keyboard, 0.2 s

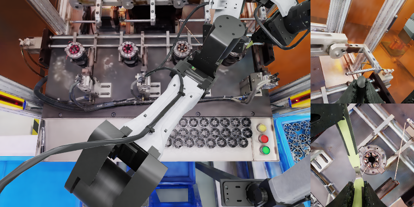R 273 430 290, -36 91 20, 69 11 72, 14. L 206 407 325, 54 23 81, 82 -37 -44, 10. Camera 636, -2 97 23, 100 2 0

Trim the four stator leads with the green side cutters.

R> f1 k1 q1 x7 L> d7 r2 s4 i2 j5 x10
